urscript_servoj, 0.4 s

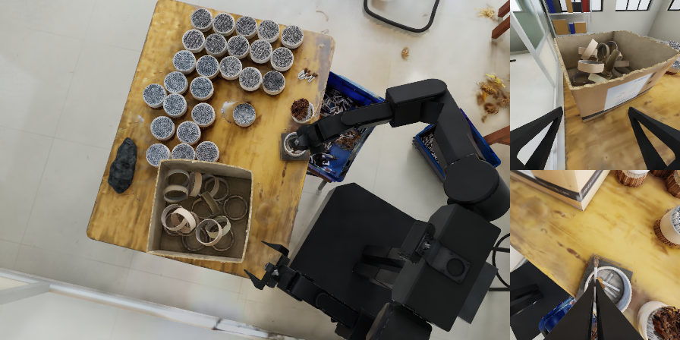R joints -38 44 59 -96 -53 10 51, 440 -150 68, 34 45 -83, 80 -60 1, 2. L joints -14 -5 2 124 5 1 -41, 366 231 137, 93 1 -37, 0 -100 -1, 99. Camera 405 178 1413, 9 -14 -99, -85 -53 0
servoj([-0.6620, 0.7647, 1.0266, -1.6804, -0.9254, 0.1658, 0.8873]) # right
rq_move(249) # right
servoj([-0.2517, -0.0951, 0.0398, 2.1657, 0.0940, 0.0199, -0.7179]) # left
rq_move(2) # left

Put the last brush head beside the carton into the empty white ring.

servoj([-0.6050, 0.8083, 0.9692, -1.7151, -0.9358, 0.0808, 0.9299]) # right
rq_move(255) # right
servoj([-0.2462, -0.0915, 0.0360, 2.1690, 0.0891, 0.0213, -0.7259]) # left
